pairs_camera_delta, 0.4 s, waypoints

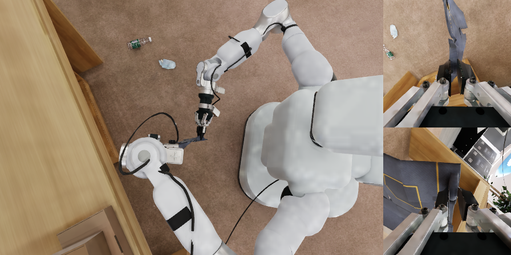R 36 45 962, -14 99 1, 60 9 -80, 12. L -131 67 808, -12 0 99, -12 99 -2, 11. Camera 1441, 0 -18 -98

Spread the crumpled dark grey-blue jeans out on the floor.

R: position x=+16 y=-36 z=-33 rotation rx=+13.5 ry=+3.1 rz=+9.3 grip=-12 | L: position x=+0 y=-26 z=+12 rotation rx=+9.2 ry=+0.9 rz=-5.0 grip=-11
